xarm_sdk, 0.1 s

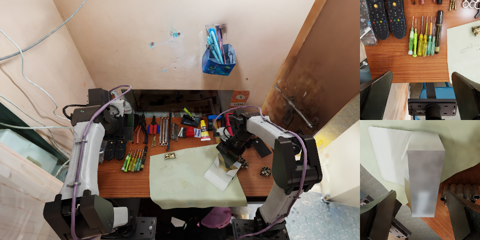R 271 -175 72, -12 34 -93, 73 -60 -31, 73. L 281 302 236, 48 0 -88, -1 -100 0, 87. Camera -106 42 824, 64 3 -77, 2 -100 -1
right.set_servo_cartesian([270.5, -174.7, 72.3, -161.5, -10.3, 47.2])
right.set_gripper_position(710)
left.set_servo_cartesian([281.4, 302.0, 236.4, -180.0, -28.6, -0.5])
left.set_gripper_position(846)

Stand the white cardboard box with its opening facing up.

right.set_servo_cartesian([274.1, -172.8, 66.4, -162.0, -11.1, 45.9])
right.set_gripper_position(703)
left.set_gripper_position(850)
